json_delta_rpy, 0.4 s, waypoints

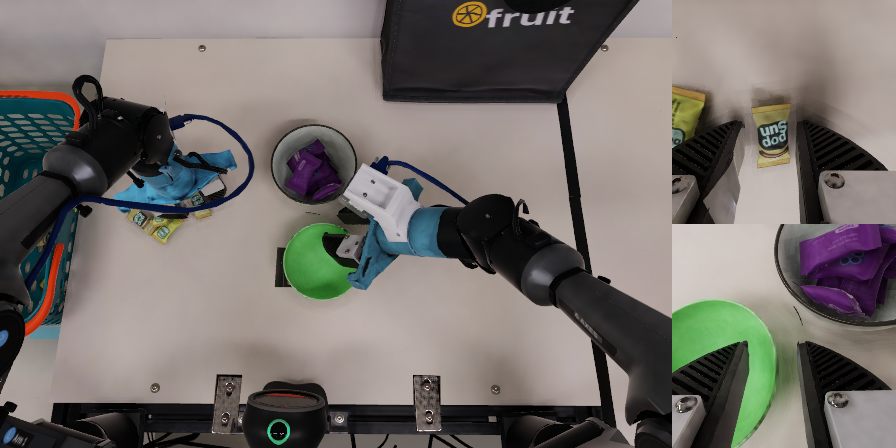R 286 -25 202, 22 65 -73, 86 -48 -17, 31. L 337 196 159, 0 0 -100, 41 -91 0, 33. Camera 109 -25 847, 27 1 -96, 0 -100 -1

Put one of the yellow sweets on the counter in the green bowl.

{"right": {"position": {"x": 0.8, "y": -2.0, "z": -7.6}, "rotation": {"roll": -0.6, "pitch": 0.6, "yaw": -0.6}, "grip": 0.34}, "left": {"position": {"x": 1.3, "y": -0.1, "z": -3.0}, "rotation": {"roll": -0.1, "pitch": -0.3, "yaw": -0.1}}}
